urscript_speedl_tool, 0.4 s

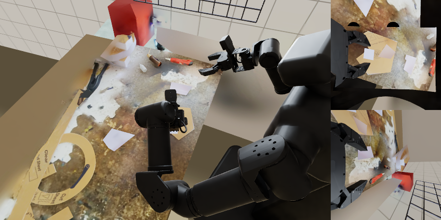R 191 787 830, -68 60 43, 52 -2 85, 108. L 38 885 525, -1 94 33, 100 -1 6, 69. Camera 942, 0 82 57, 100 0 0

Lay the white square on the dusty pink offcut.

speedl(in_tool([0.000, 0.000, 0.000, 0.00, 0.00, 0.00]), a=5) # right
rq_move(0) # right
speedl(in_tool([0.000, 0.023, 0.055, -0.09, -0.57, 0.36]), a=5) # left
rq_move(94) # left
